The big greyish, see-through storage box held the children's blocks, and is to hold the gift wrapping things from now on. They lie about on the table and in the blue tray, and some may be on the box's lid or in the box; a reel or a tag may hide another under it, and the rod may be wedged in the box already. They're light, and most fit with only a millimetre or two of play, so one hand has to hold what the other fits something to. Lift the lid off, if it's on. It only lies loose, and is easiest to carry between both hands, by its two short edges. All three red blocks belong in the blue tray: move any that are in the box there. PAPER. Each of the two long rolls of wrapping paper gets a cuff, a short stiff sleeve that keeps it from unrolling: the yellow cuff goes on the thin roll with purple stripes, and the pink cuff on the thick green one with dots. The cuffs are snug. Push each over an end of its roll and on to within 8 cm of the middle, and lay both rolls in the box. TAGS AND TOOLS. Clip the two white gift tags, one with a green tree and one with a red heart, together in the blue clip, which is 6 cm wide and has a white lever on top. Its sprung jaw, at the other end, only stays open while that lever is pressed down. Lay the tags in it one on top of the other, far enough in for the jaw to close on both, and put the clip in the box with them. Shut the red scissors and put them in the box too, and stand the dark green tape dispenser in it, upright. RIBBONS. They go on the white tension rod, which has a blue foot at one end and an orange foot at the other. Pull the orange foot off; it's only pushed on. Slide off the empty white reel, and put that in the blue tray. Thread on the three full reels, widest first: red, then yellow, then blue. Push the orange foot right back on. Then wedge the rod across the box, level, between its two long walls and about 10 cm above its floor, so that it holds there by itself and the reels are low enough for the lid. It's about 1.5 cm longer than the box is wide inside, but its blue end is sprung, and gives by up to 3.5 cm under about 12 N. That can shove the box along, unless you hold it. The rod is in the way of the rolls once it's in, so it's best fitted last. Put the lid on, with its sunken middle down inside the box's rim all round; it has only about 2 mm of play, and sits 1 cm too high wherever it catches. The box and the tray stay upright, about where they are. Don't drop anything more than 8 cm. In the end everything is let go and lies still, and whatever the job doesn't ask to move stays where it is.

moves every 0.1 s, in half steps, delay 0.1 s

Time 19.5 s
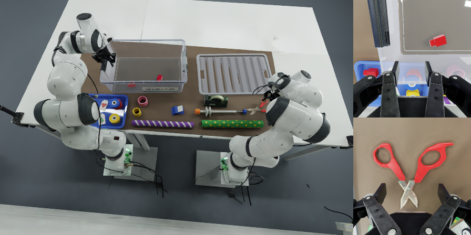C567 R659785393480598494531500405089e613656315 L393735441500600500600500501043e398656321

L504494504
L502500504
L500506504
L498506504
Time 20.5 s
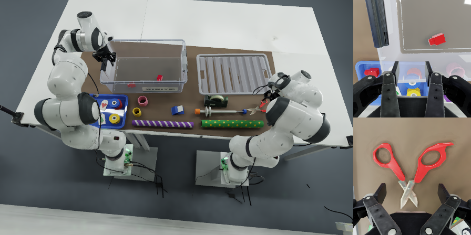C567 R659785393480598494531500405089e613657315 L393735441500600499600500499043e399656322

hold
hold
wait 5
R500518504
R500538506498502500500
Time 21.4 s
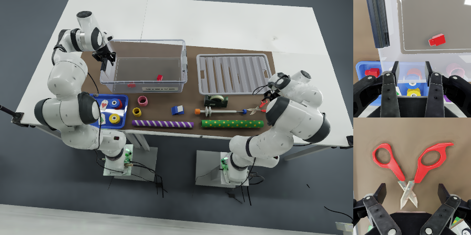C567 R659786393480598494531500405089e614657317 L393734442500600500600500499043e399656322

R496552504
R490560501
R486556499
R484548497
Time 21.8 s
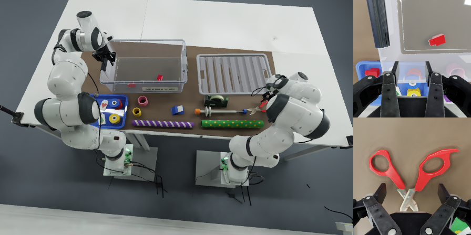C567 R660793393482598492531498405089e615658320 L393734442500600500600500499043e399656322

R482534499
R482526499
R482526497504502504500
R482524495502502504500
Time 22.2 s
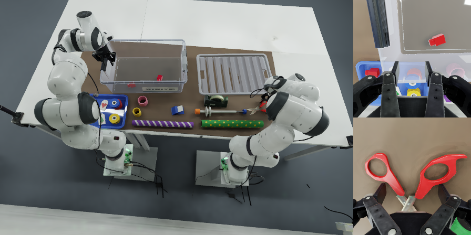C567 R660795394482598492531498405089e616658322 L393734442500600500600500499043e399656322

R482524495
R481524493
R481524493
R481524493
R490522497502502506495
R496520498502502506495
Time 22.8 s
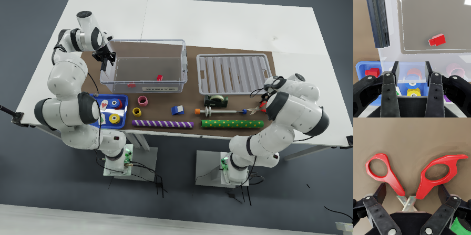C567 R660795394482598492531498405089e616658322 L393734442500600500600500499043e399656322

R502516500502502506484
R510514497500500504489
R510508497500500504472
R507510487498500506483
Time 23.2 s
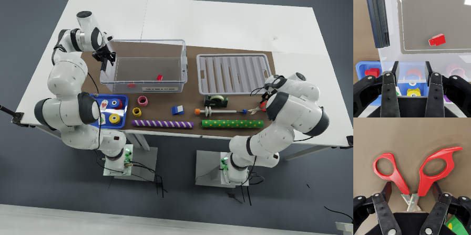C567 R660794396482598494531499405073e616658322 L393734442500600500600500499043e399656322

R505510488498500506460
R498514478496500506460
R498514476496500506460
R494520472494500506462
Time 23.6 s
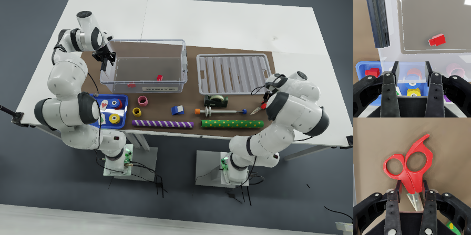C567 R662791397483598495530501405026e616658322 L393734442500600500600500499043e399656322

R490522475496498506475
R487522479496498506486
R486516477496498506500
R487516479496498506500
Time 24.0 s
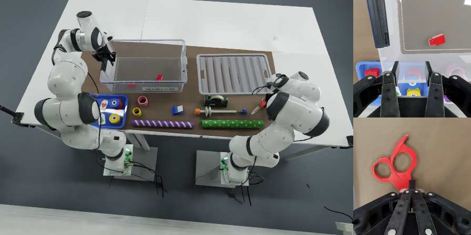C567 R663792397482598495529500404001e616658322 L393734442500600500600500500043e399656322

R487516479496498506500
R487516479496498506500
R487516479496498506500
R487516479496498506500
R487516479496498506500
R487516479496498506500
R487516481496498506500
R487516481496498506500
R487516481496498506500
R487516481496498506500
R487516481496498506500
R487516481496498506500
R487516481496498506500
R487516481496498506540
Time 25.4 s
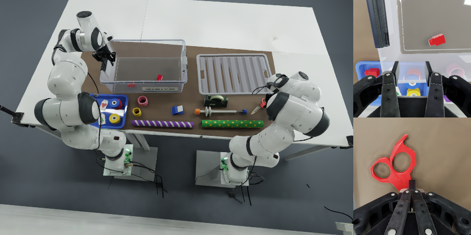C567 R663792396482598495529500404001e616658322 L393734442500600499600500500043e399656322

R487516481496498506540
R487516481496498504540
R485516489498496504540
R484516495500494502540
